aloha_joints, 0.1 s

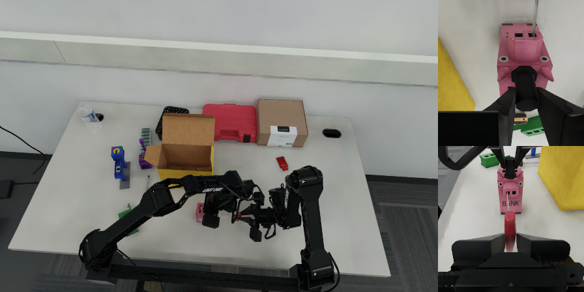R joints 18 142 29 55 -54 129, 224 -115 82, 5 87 -50, 100 -7 -1, 14. L joints -59 149 109 -73 -13 30, 233 26 125, 1 43 -90, -100 3 0, 18. Camera -138 -41 1136, 55 3 -84, 9 -100 2
[-1.033, 2.603, 1.908, -1.276, -0.229, 0.529, 0.22, 0.314, 2.472, 0.511, 0.959, -0.942, 2.249, 0.18]

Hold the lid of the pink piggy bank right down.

[-1.028, 2.603, 1.897, -1.257, -0.217, 0.529, 0.14, 0.251, 2.470, 0.510, 0.887, -0.987, 2.148, 0.00]
